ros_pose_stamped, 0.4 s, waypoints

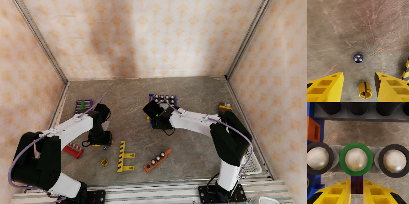R 334 -59 86, 50 -5 -86, -7 -100 1, 13. L 239 237 58, 0 0 -100, -6 -100 0, 41. Camera -119 16 833, 62 -4 -78, -5 -100 2
right_pose: {position: {x: 0.3342, y: -0.0589, z: 0.0858}, orientation: {x: 0.965, y: -0.035, z: 0.260, w: 0.014}}
right_gripper: {position: 0.0131}
left_pose: {position: {x: 0.2388, y: 0.2369, z: 0.0579}, orientation: {x: 0.999, y: -0.032, z: 0.002, w: 0.001}}
left_gripper: {position: 0.0414}

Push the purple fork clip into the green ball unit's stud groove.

right_pose: {position: {x: 0.3349, y: -0.0588, z: 0.0868}, orientation: {x: 0.964, y: -0.040, z: 0.263, w: 0.015}}
right_gripper: {position: 0.0242}
left_pose: {position: {x: 0.2391, y: 0.2375, z: 0.0385}, orientation: {x: 0.999, y: -0.033, z: 0.002, w: 0.004}}
left_gripper: {position: 0.0418}
